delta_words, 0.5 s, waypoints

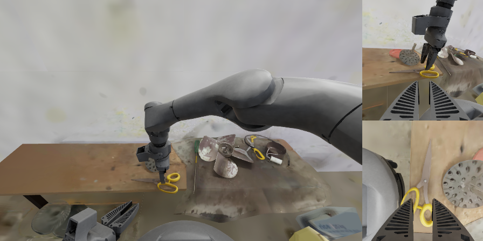R -83 640 421, 0 100 3, -8 -3 100, 47. L -176 574 252, 42 45 79, 91 -22 -36, 25. Base. Camera 690, 0 58 81, 100 -1 0

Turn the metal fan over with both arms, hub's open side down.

R right 93 up 123 away 120 tipaway 11 cw 2 tipleft 8 open 1 L tipaway 0 open 1 B500500500
